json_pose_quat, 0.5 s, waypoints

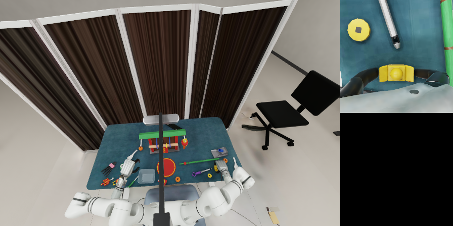R 325 -431 16, 2 26 -97, 100 -9 0, 55, tips 0 94 122, -9 138 139, -14 82 80, -29 82 69, -48 84 66. L 314 221 266, 35 -65 -67, 78 -19 59, 31, tips -4 96 113, 14 121 137, 14 82 76, 29 81 63, 47 85 58. Camera -106 -20 1255, 69 -2 -73, -7 -100 -4
{"right": {"position": [0.325, -0.431, 0.016], "rotation": [0.088, -0.731, -0.670, -0.097], "gripper": 0.055, "thumb": [0.000, 0.094, 0.122], "index": [-0.009, 0.138, 0.139], "middle": [-0.014, 0.082, 0.080], "ring": [-0.029, 0.082, 0.069], "little": [-0.048, 0.084, 0.066]}, "left": {"position": [0.314, 0.221, 0.266], "rotation": [0.403, 0.771, 0.492, -0.031], "gripper": 0.031, "thumb": [-0.004, 0.096, 0.113], "index": [0.014, 0.121, 0.137], "middle": [0.014, 0.082, 0.076], "ring": [0.029, 0.081, 0.063], "little": [0.047, 0.085, 0.058]}}

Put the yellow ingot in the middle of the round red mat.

{"right": {"position": [0.325, -0.430, 0.016], "rotation": [0.089, -0.728, -0.672, -0.097], "gripper": 0.016, "thumb": [0.001, 0.098, 0.118], "index": [-0.009, 0.133, 0.138]}, "left": {"gripper": 0.037}}
